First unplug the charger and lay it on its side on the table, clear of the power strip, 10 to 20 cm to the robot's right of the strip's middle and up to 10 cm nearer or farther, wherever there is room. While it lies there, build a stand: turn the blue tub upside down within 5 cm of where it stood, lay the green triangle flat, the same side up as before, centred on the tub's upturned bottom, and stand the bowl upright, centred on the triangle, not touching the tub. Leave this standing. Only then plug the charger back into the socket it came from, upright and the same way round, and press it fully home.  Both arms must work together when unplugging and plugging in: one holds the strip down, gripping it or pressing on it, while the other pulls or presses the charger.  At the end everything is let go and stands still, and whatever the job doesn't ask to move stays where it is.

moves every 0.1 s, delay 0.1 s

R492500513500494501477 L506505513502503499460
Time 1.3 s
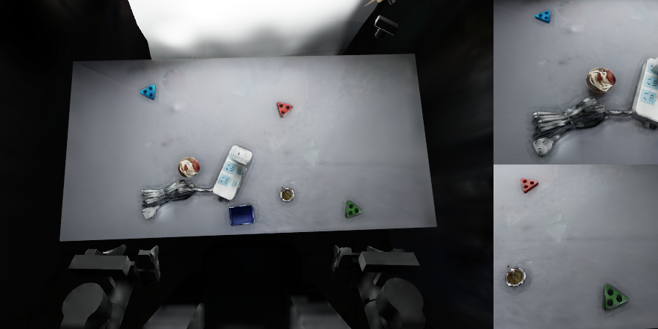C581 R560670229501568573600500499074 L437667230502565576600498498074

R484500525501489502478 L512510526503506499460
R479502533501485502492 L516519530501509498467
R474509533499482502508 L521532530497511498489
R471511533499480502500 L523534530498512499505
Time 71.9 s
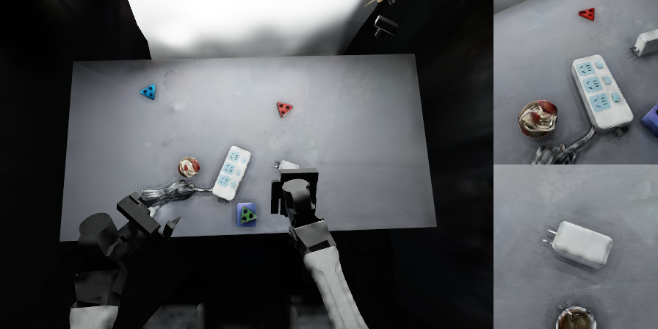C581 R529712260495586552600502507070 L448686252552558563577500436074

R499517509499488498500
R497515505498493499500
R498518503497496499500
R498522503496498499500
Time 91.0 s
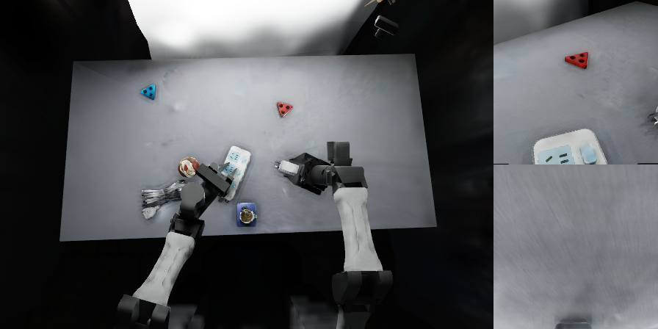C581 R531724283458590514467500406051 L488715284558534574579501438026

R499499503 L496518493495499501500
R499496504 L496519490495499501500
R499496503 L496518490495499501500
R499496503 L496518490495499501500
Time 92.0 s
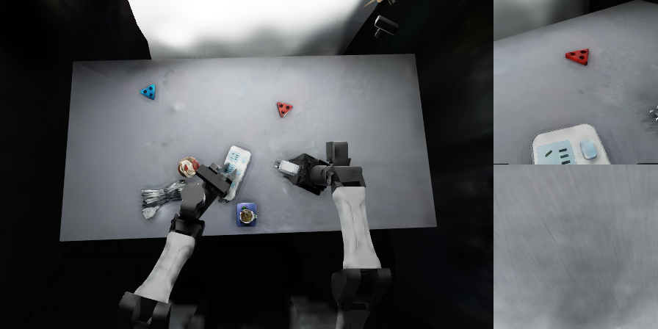C581 R531724283458590515467500406051 L488716284557533575579501439026

R500497502 L493543481488500503500
L493546479487500504500
L493549478486500504500
L492551477486500504500
L492554476485500504500
L492557475484500504500
L491559474483500504500
L491559474484500505500
L491558474484500505500
L491559474484500504500
L491558474484500504500
L491559474483500504500
L492559474484500505500
L492558474484500505500
L491558474484500504500
L491558474484500504500
L491559474484500504500
R500500500499500500460 L491559474483500505500
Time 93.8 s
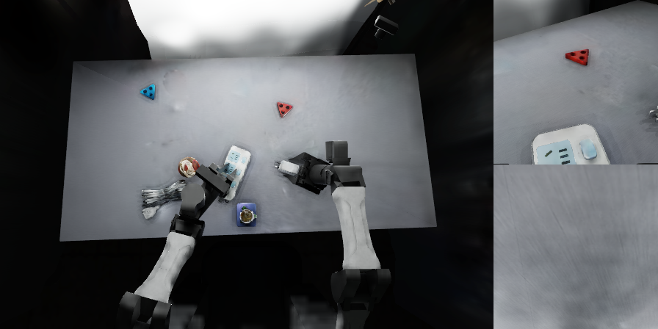C581 R531724284459590515467501406051 L488716283557533575579501439026

R500500500499500500460 L492559474483500505500
R500501499499500500464 L492558474484500504500
R500503498499500500475 L492558474484500504500
R499502498499500500475 L491558474484500504500
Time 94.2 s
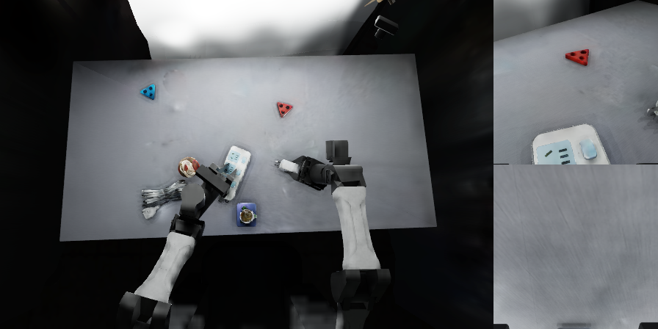C581 R531723284459590516467501406026 L488716283557533575579500439026

R499502498499500500475 L491559474483500505500
R500502498 L491559474483500505500
R500502498 L491558475484500505500
R500502498 L491558474484500504500
R499502498 L492558474484500504500
R500502498 L492558474484500505500
R500502498 L491559474483500505500
R499502498 L491558474484500505500
R500502499 L491558474484500504500
R499502498 L491558474484500504500
R499502499 L492558474483500505500
R500502499 L492559474483500505500
R500502499 L491558475484500505500
R500502499 L491558474484500504500
R500502499 L492558474484500504500
R500502499 L491558474483500505500
R500502499 L491559474483500505500
R500502499 L491558475484500505500
L491558475484500504500
L491558475484500504500
L492558474483500505500
L492559474483500505500
L491558475484500505500
L491558475484500504500
R500483502504500500490 L491558474484500504500
R499464505507499500490 L492558474484500505500
R500446506511500500490 L492559474483500505500
R500428511516500500490 L491558475484500505500
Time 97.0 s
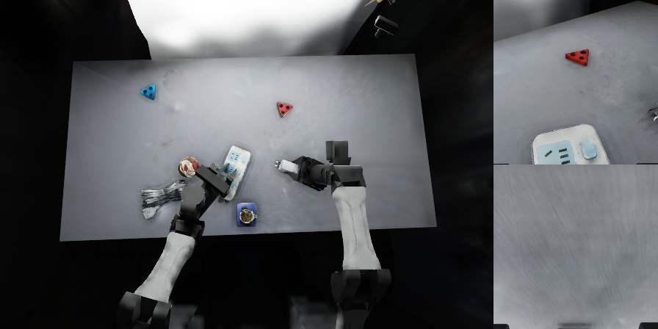C581 R531723283459590514467500406026 L488716283557532575579501439026

R500429512517499500490 L491558475484500504500
R495427513521494500490 L491558474484500505500
R490431511523489500490 L492558474483500505500
R486441510525483499490 L491558474484500505500
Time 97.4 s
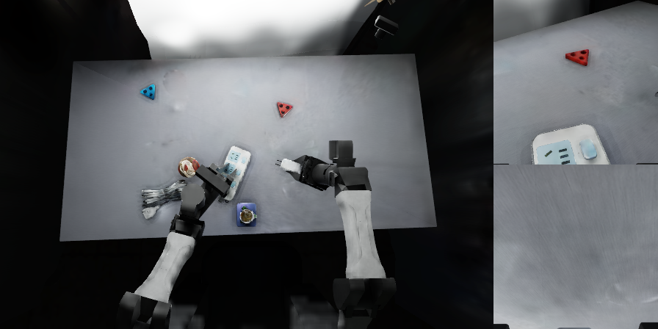C581 R531714284459589520469508405026 L488716283557532575579501439026

R483447508527479499490 L491558475484500504500
R482450507528477499490 L491558475484500505500
R481450504527476499490 L492558474483500505500
R481450503527475499490 L492558474484500504500
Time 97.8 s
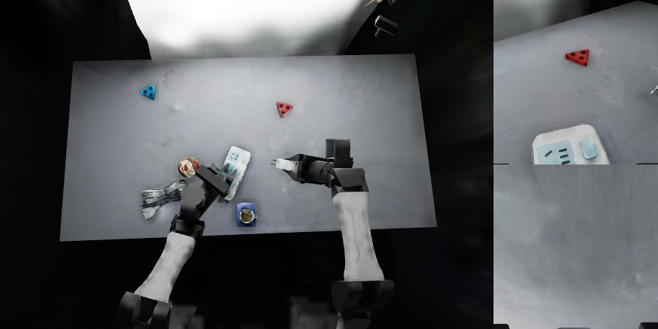C581 R526712285457587526488523403026 L488716283557532575579501439026

R481449503528475499490 L491558475484500504500
R482449504529475500490 L491558474483500505500
R483450503528475499490 L491559474483500505500
R484451502528475499490 L491558475484500505500
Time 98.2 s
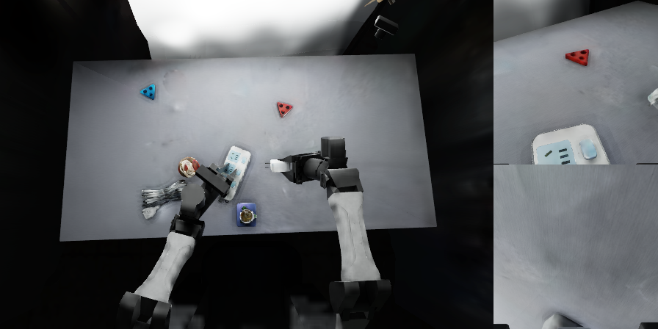C581 R522711285453583530510538408026 L488716283557532575579501439026

R483450503529475499490 L492558475484500504500
R483451504530476499490 L492558474484500505500
R484452503530476499490 L491558474484500505500
R485453502529476498490 L491558474484500505500
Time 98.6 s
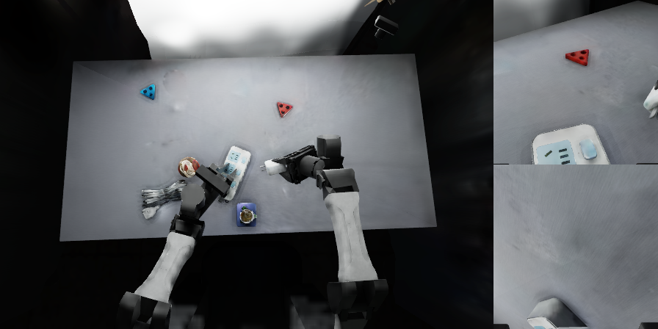C581 R517710285448579534530554421026 L488716283557532575579501439026

R486452501529476498490 L492558474484500505500
R486450503530477498490 L492558474483500505500
R486450504531477498490 L491558475484500505500
R486451503531477498490 L491558475484500504500
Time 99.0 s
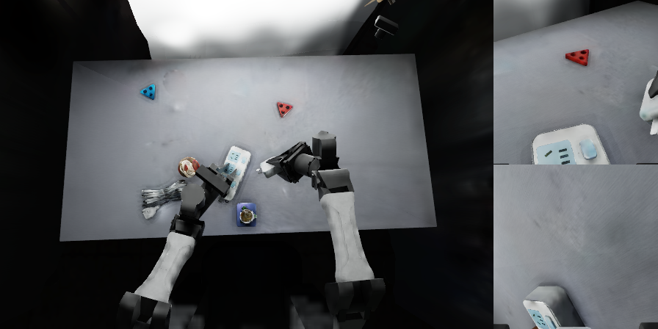C581 R514710284444575536547565440026 L488716283557532575579500439026

R487451503531477498490 L492558474484500504500
R487450503531478498490 L492558474484500505500
R488449503531478498490 L491559474483500505500
R488449503531478498490 L491558474484500505500
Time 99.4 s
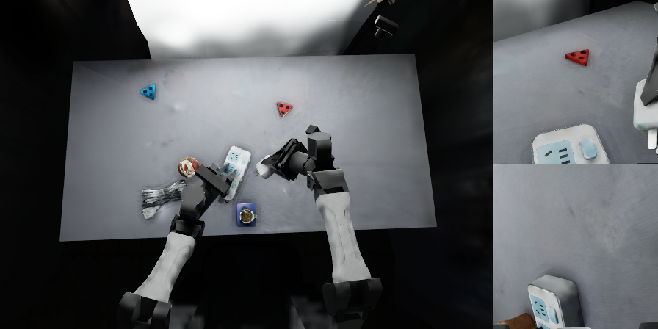C581 R511710284439570538560572464026 L488716283557532575579500439026

R488448504532478498490 L492558474484500504500
R488448505532479497490 L492558474484500505500
R488449504532479497490 L491558474483500505500
R488449505533479497490 L491558474483500505500
